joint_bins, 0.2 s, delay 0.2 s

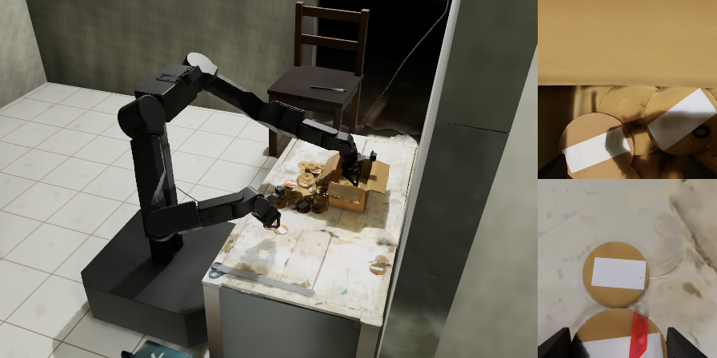R joints -32 35 41 -93 -48 23 67, 444 -144 64, 27 42 -87, 84 -54 0, 53. L joints 58 -13 -41 35 43 14 -63, 674 241 54, 36 2 -93, 6 -100 0, 67. Camera 899 -1472 1210, -27 78 -56, 94 33 0

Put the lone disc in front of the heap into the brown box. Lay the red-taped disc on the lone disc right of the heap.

126 121 131 136 133 128 125 124 128 121 128 151 127 137 113 173
